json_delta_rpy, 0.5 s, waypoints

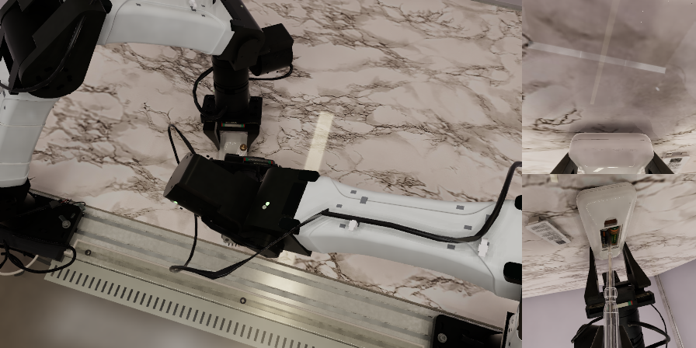R 153 56 120, 67 30 -68, -25 95 18, 12. L 231 95 15, -33 -10 -94, 24 -97 2, 51. Camera -101 -39 701, 39 9 -92, 28 -96 2

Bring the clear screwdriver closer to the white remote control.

{"right": {"position": {"x": -15.9, "y": -11.2, "z": -0.8}, "rotation": {"roll": -1.1, "pitch": 1.0, "yaw": 0.0}, "grip": 0.00}, "left": {"position": {"x": -4.6, "y": 5.9, "z": -5.0}, "rotation": {"roll": 1.9, "pitch": 0.8, "yaw": -1.5}, "grip": 0.32}}
